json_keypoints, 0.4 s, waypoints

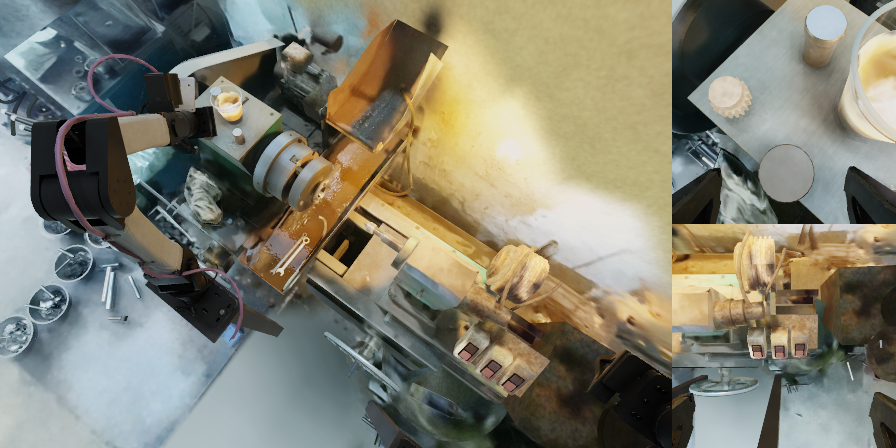R 276 -357 312, 47 0 -88, -1 -100 0, 90. L 308 578 69, 48 42 -77, 66 -75 0, 62. Camera 72 -23 819, 28 21 -94, 60 -80 0
{"right": {"points": [219.5, -356.7, 418.5, 276.0, -302.5, 312.4, 275.0, -412.1, 312.4]}, "left": {"points": [250.4, 528.1, 161.4, 335.0, 547.5, 68.8, 280.7, 609.4, 68.8]}}

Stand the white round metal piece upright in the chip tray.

{"left": {"points": [253.4, 532.2, 122.9, 338.1, 550.0, 30.3, 285.5, 612.7, 30.4]}}
